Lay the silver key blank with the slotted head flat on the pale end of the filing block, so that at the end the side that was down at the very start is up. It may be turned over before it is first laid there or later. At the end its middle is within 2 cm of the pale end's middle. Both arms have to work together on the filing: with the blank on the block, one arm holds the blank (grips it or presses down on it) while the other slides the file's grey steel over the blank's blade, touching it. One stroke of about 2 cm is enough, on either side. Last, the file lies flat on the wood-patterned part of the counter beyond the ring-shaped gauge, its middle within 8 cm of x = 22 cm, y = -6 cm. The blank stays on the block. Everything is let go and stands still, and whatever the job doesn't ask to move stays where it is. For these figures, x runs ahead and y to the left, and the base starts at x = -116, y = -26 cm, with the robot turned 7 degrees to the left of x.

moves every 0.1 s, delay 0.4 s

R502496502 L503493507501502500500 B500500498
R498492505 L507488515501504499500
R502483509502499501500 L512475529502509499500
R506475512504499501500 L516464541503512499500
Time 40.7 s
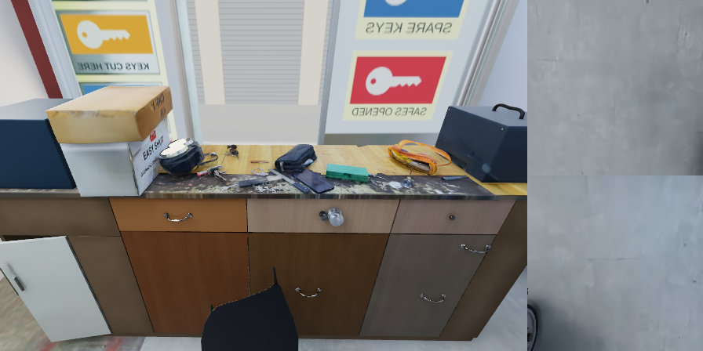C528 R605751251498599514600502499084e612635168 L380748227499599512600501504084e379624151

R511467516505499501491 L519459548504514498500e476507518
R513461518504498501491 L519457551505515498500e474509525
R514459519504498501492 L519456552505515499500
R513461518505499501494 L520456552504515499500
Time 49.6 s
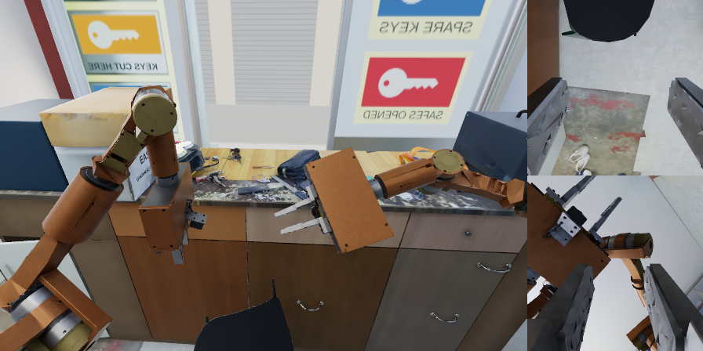C528 R506566335407534490532567433022e649553306 L459589341500600500507500400042e415580309

B514486507
B514486507
B514486507
B514486507
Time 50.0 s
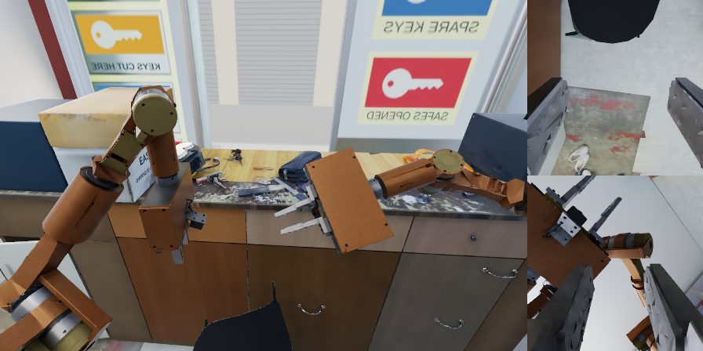C528 R506566335407534490532567433022e649553306 L459589341500600500507500400042e415580309

B514486507
B514486507
B514487506
B514487507
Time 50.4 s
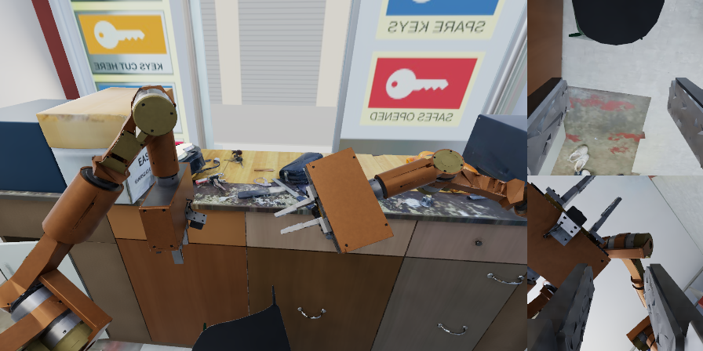C528 R506566335407534490532567433022e649553306 L459589341500600500507500400042e415580309

B514487507
B514486507
B514486507
B514486507
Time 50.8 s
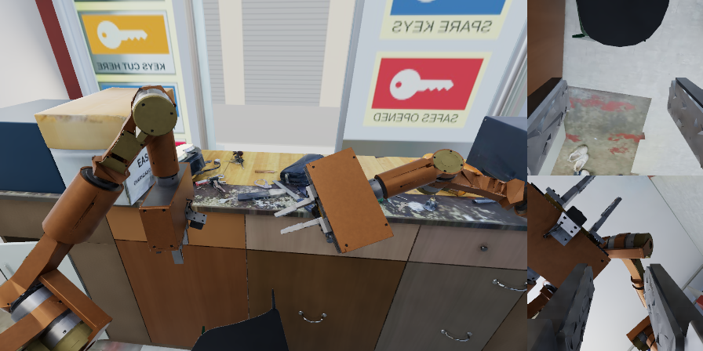C528 R506566335407534490532567433022e649553306 L459589341500600500507500400042e415580309

B514486507
B514486507
B514486507
B514486507
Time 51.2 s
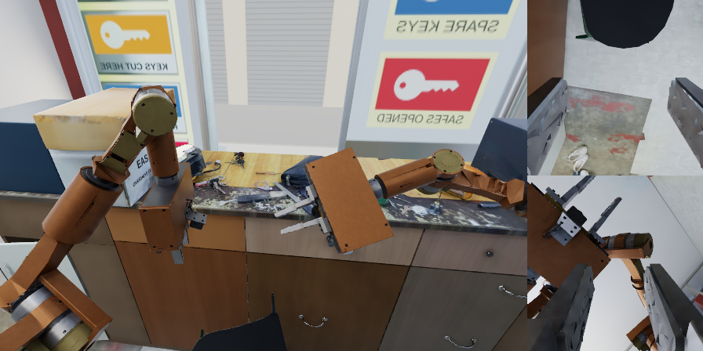C528 R506566335407534490532567433022e649553306 L459589341500600500507500400042e415580309

B514486507
B514486507
B514486507
B514487507
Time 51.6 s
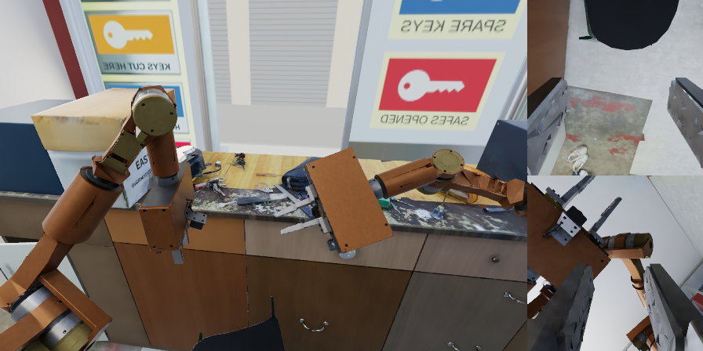C528 R506566335407534490532567433022e649553306 L459589341500600500507500400042e415580309

B514487507
B513487507
B513486507
B513486507
